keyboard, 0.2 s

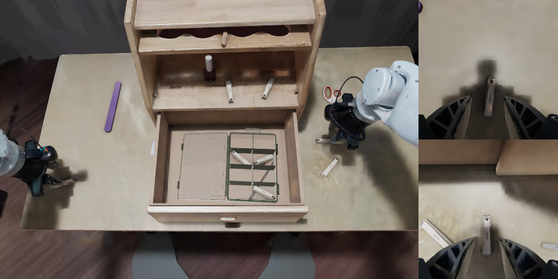R 310 801 355, -18 98 2, 5 -1 100, 30. L -455 803 243, 17 98 6, 33 0 -94, 39. Camera 867, -4 92 39, 100 5 0

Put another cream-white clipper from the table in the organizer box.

R> a1 f19 w2 k1 q1 x5 L> d1 w1
